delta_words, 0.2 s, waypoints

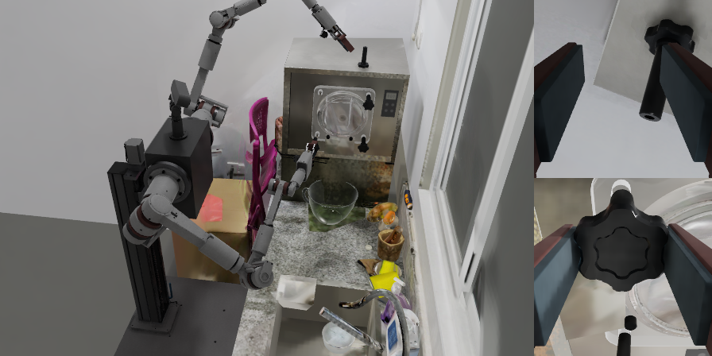R 192 1054 1756, 33 1 94, 2 -100 1, 40. L 316 683 1887, 68 72 -16, -9 29 95, 39. Base. Head 24 24. Camera 1631, 0 56 83, 100 0 0

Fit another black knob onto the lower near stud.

R right 0 tipaway 0 close 40 L right 18 up 13 away 19 tipaway 12 cw 2 tipright 2 open 1 B500500500 E499501
